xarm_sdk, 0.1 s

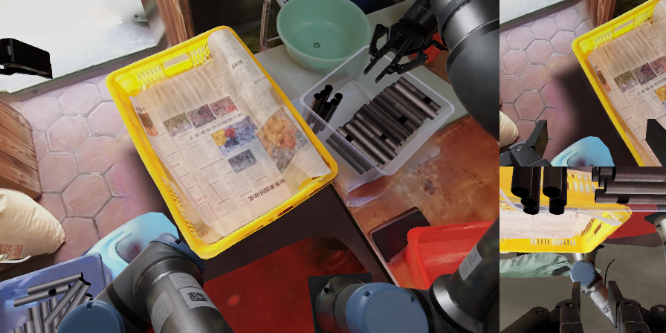R 495 -319 255, -58 66 -48, -75 -66 0, 27. L 367 309 425, 48 2 -87, 0 -100 -2, 88. Camera 69 4 760, 38 -5 -92, -6 -100 3
right.set_servo_cartesian([494.9, -319.1, 255.0, 179.6, 61.4, -49.3])
right.set_gripper_position(260)
left.set_servo_cartesian([367.5, 309.4, 425.3, -178.4, -28.9, -0.7])
left.set_gripper_position(850)

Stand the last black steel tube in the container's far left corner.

right.set_servo_cartesian([492.9, -320.9, 259.4, 179.7, 61.3, -49.1])
right.set_gripper_position(264)
